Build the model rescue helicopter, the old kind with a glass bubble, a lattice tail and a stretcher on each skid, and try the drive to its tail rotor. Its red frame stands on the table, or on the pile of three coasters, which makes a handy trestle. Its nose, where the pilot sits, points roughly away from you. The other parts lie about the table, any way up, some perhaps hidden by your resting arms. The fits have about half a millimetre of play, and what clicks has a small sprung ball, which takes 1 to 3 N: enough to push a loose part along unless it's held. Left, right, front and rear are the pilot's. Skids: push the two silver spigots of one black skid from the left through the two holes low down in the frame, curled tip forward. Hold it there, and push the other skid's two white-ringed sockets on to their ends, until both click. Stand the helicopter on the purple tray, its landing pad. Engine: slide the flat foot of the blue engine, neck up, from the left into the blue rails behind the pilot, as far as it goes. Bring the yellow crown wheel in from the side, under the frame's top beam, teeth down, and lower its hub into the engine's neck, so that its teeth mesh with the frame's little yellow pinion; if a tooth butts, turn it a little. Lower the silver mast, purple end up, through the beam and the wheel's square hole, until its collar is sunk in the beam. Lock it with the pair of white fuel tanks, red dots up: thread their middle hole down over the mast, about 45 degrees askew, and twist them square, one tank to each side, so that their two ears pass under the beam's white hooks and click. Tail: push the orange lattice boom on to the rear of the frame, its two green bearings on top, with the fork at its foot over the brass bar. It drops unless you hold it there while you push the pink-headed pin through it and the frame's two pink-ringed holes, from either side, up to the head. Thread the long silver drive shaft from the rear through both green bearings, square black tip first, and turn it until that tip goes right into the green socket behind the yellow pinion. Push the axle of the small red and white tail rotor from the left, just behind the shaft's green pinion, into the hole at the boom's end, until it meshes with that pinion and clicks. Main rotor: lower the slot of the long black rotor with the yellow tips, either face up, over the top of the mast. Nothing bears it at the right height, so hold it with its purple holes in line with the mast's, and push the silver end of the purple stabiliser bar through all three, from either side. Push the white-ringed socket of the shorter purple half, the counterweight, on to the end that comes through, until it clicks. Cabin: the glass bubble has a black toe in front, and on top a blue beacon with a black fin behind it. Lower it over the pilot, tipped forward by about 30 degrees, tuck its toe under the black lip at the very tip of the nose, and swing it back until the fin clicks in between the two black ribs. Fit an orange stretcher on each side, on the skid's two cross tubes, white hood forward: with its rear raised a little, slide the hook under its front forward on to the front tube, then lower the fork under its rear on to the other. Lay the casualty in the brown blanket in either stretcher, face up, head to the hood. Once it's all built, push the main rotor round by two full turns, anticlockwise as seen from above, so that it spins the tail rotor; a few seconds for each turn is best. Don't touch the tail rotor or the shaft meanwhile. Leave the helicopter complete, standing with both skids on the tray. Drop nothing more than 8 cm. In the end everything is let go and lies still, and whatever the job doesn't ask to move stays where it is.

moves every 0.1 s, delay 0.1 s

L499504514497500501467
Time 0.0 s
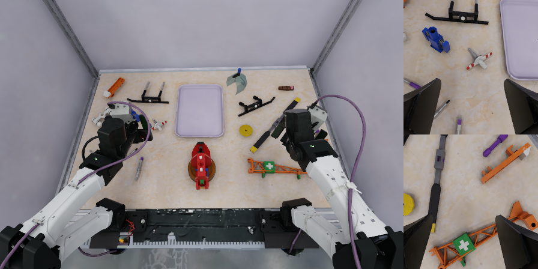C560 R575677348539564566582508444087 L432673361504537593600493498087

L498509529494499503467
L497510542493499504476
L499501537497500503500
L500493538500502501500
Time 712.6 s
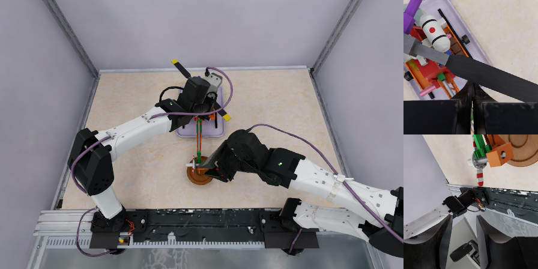C560 R494665315433566534553574459034 L501671378544558569584501446000

L503498497
L503498497
L502499497
hold
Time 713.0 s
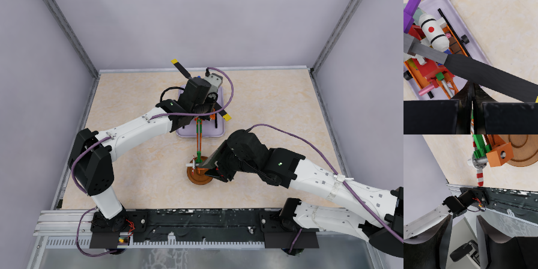C560 R494665315433566534553574459034 L501670377544557569584500446000

hold
hold
hold
hold
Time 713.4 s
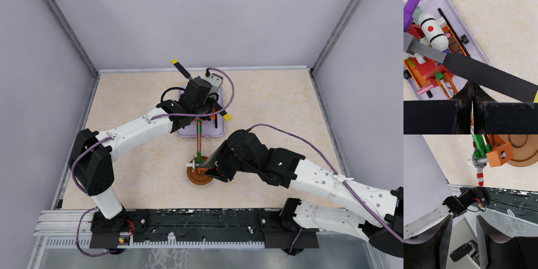C560 R494665315433566534553574459034 L501670377543557570585500447000

R513501508506500496516 L496494497
R526502516512499491516 L491489495
R527502516513499491512 L491488495
R535503519516498487500 L485478490
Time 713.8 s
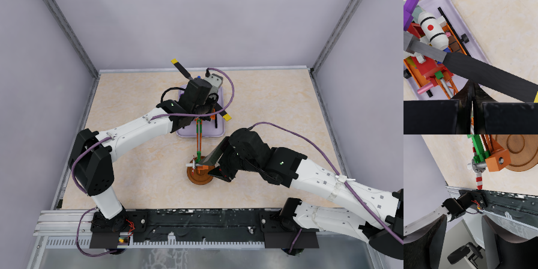C560 R497665317435566537554575462049 L501671377543558569585500447000

R538505519518496484500 L481469486
R534507517515497485500 L482470488
R537506518516497483500 L480468486
R539506519516496481500 L478471485
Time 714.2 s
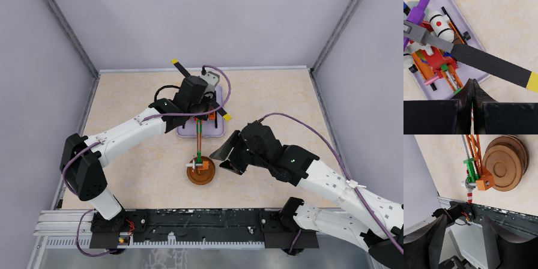C560 R505665323441566546562574473050 L498664374543557570585500448000

R534505517514497484500 L481479487
R537504519514497482500 L480475486
R538502519515496480500 L479471485
R533501517513497483500 L482475488
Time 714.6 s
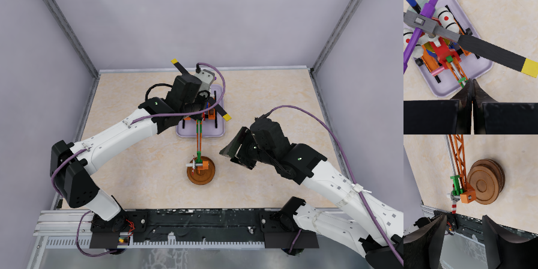C560 R516668328450569553573566483050 L493658369542558569585500447000

R536499519514496481500 L482478490
R538496520514495480500 L482484492
R534495518512497483500 L485491495
R536494520512496481500 L483496496499500501540
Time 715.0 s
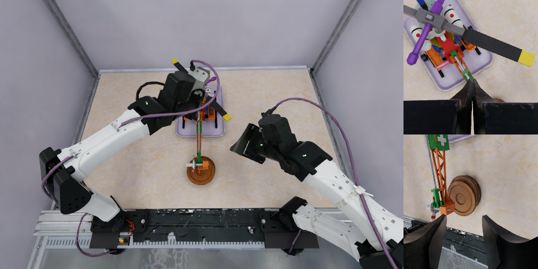C560 R524669333459570558582557490050 L490653367543557570585500448000

R538495520512495479500 L482502495499500502540
R533495518511496481500 L483504495498500502540
R536496520510496479500 L477506494498499502512
R538497521509495477500 L472507493498498502508
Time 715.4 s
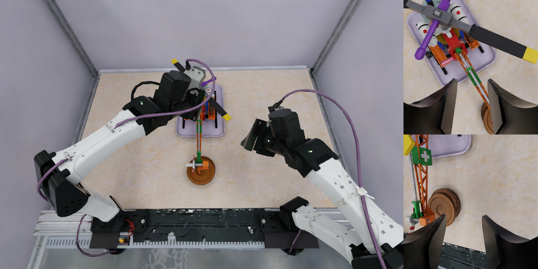C560 R534669338468570564590544497050 L487653367541557571586500449045

R534496519508497480500 L474508493
R537496520508496478500 L467509492497498502500
R538495521507494477500 L461510491497497502500
R534494520506496480500 L465512492497497502500
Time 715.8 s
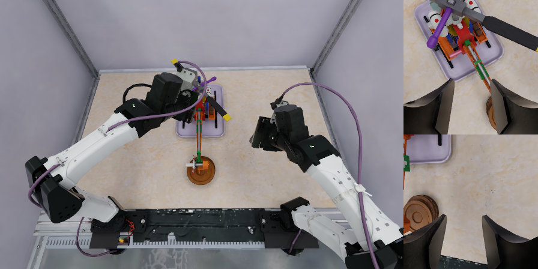C560 R543670343478571567596528502050 L480654366538559572588500453050

R533494520506496481500 L462512490497497502500
R531493518506495482500 L462513489496497502500
R536492522506496481500 L454517488495495503500
R528490520506497485500 L464513490496497503500
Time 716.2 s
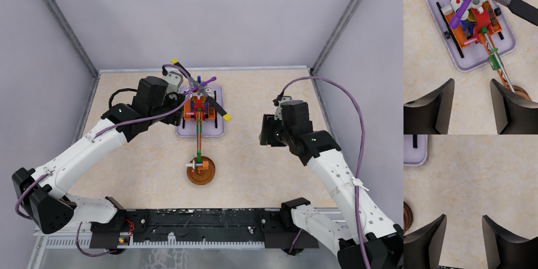C560 R553672348489573567599510506050 L466657364531561573592500461050

R525489520505501489500 L465513489496496503500
R524489519505505493500 L464515489496496502500
R529489521505509495500 L455521487494494503500
R523489518505507496500 L462517489495495503500
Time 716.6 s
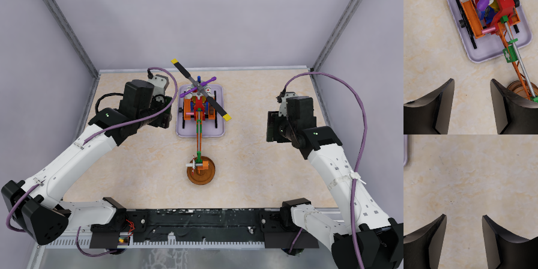C560 R559672351494574567600503505050 L457659362526563573594500467050

R515489514505504497500 L464515488495495502500
R508487511505502497500 L464516488495494502500
R506487509505501498500 L456521486493492502500
R506488509505501498500 L464518488494494502500
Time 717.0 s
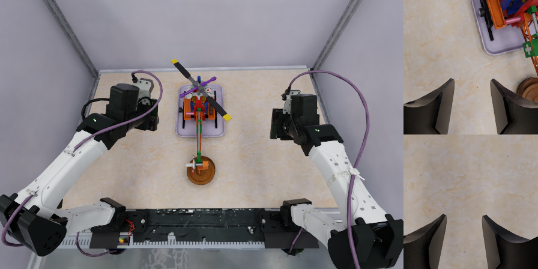C560 R562673353498574568600502501050 L445662360518565574597500476050

R505489508505501498500 L466517487495494502500
R505489508504501498500 L469517487495494501500
R504490507504501498500 L467518487494493501500
R504492505503501498500 L468516488495493501500
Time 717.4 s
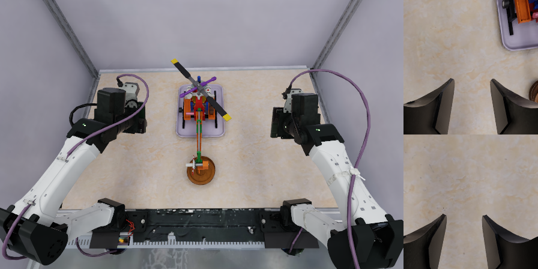C560 R563671354499572569600501501050 L434664358510567573599500487050

R503498502 L480513490496497501500
L485514490496499501500
L487513491496499501500
L486513491496499500500
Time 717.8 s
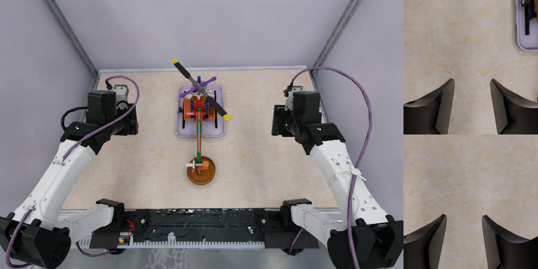C560 R564669356500570571600500500050 L427666357503568573600500495050

L487512491497499500500
L489511491497499500500
L491511492497499500500
L491511492
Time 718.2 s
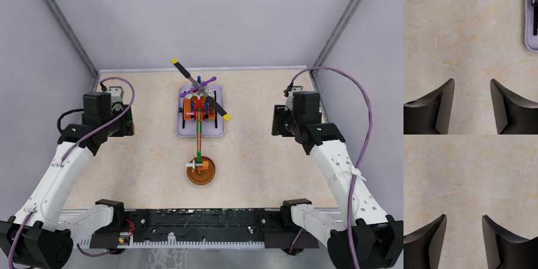C560 R564669356500570571600500500050 L423667356500569572600500499050

L490512492497499501500
L492511493
L496509494
L497508495
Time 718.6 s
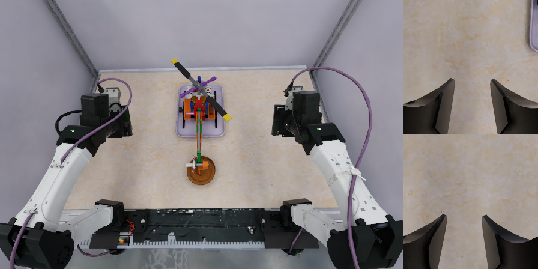C560 R564669356500570571600500500050 L421668356499569572600500502050

L498508494
L498508494
L498508494
L498507495
L499504497
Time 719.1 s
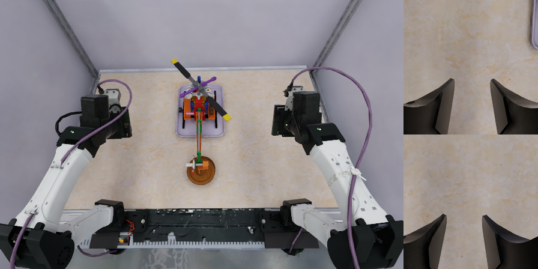C560 R564669356500570571600500500050 L420669355498570571600501502050

L501502499
L501501499
hold
hold
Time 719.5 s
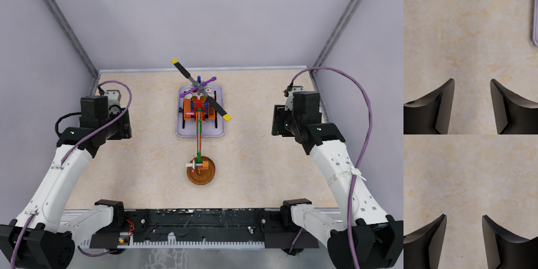C560 R564669356500570571600500500050 L421670354499571571600501500050

hold
hold
hold
hold
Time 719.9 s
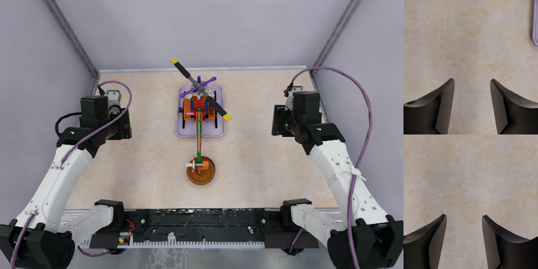C560 R564669356500570571600500500050 L421670354499571571600501500050

hold
hold
hold
hold
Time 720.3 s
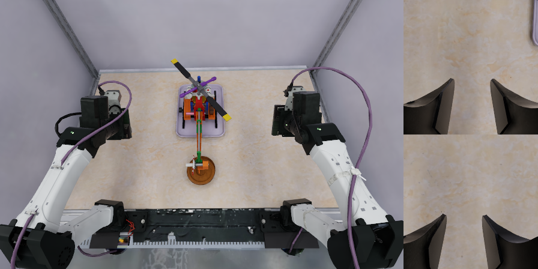C560 R564670356500570571600500500050 L421670354499571571600501500050

hold
hold
hold
hold
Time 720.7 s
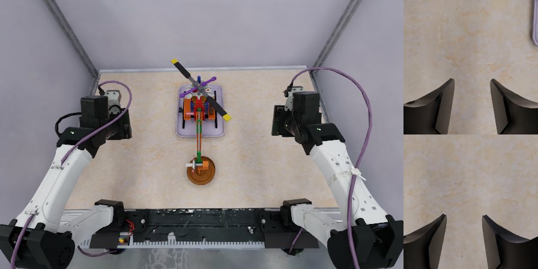C560 R564670355500571571600500500050 L421670354499571571600501500050

done
